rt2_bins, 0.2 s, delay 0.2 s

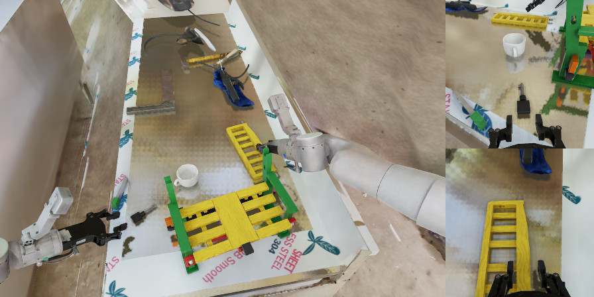R 712 -156 50, 75 17 -64, 21 -98 0, 35. L 514 286 37, 46 -78 -42, -86 -51 0, 34. Camera 121 71 694, 68 -10 -73, -15 -99 0

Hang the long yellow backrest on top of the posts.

0 128 128 128 128 128 128 126 132 121 123 129 128 128 128
